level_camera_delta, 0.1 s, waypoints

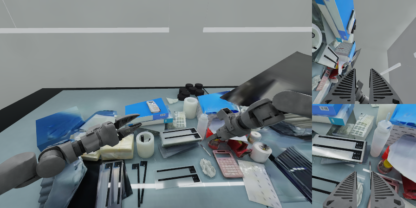R 314 528 519, -17 86 48, 94 0 34, 40. L -89 366 480, 78 -2 63, -13 -98 14, 41. Base. Camera 699, 0 50 87, 100 0 0

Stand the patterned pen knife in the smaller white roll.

R520540500500500500499 L500500500500500501501 B499499500
